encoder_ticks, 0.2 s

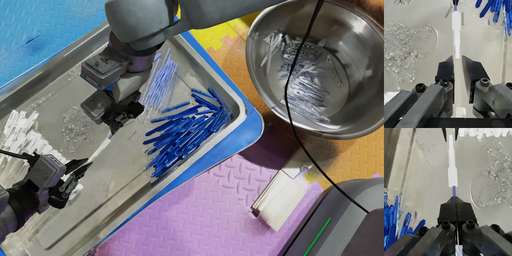R joints 29 73 -77 69 57 -31 -46, 550 100 76, 0 48 -88, 100 1 0, 2. L joints -2 -40 38 -68 -28 8 76, 549 185 75, 1 -68 -73, -100 -1 0, 11. Camera 324 125 734, 15 -20 -97, -78 -63 1
2374,2880,1172,2836,2694,1696,1530,2,2026,1597,2484,1277,1730,2136,2910,11

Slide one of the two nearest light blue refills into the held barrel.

2372,2888,1173,2831,2697,1692,1532,0,2026,1597,2484,1277,1730,2136,2910,0
